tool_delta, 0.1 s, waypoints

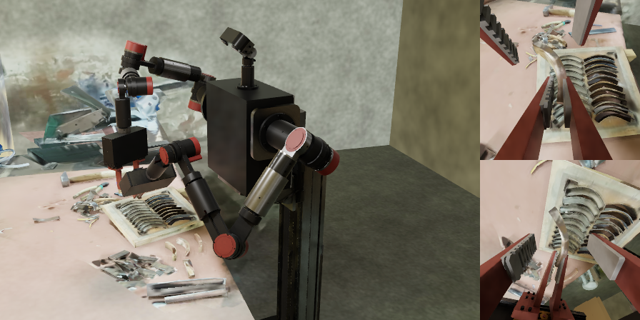R -340 651 1589, 0 100 0, 58 0 81, 59. L -310 678 1560, -41 65 64, 84 0 54, 9. Base. Head -9 49. Camera 814, 0 34 94, 100 0 0

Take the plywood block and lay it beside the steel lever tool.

R500500500499500501501 L491498495500500500491 B500500500 E500499
